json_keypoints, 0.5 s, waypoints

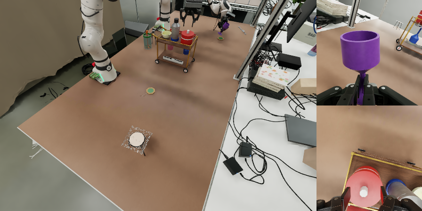R 500 -83 360, 0 -1 -100, -96 -30 0, 57. L 679 557 107, 16 -93 -33, -89 -28 35, 10. Camera 825 -1088 780, -30 52 -80, 87 49 -1
{"right": {"points": [500.3, -81.1, 480.1, 537.2, -71.2, 360.0, 463.4, -94.1, 360.2]}, "left": {"points": [659.5, 669.0, 146.5, 665.5, 553.2, 112.3, 691.9, 561.3, 102.0]}}

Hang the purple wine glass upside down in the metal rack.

{"right": {"points": [484.8, -221.9, 399.5, 510.2, -189.1, 277.3, 448.8, -261.2, 282.0]}, "left": {"points": [614.3, 558.7, 177.4, 599.7, 440.9, 157.3, 607.5, 444.8, 139.0]}}
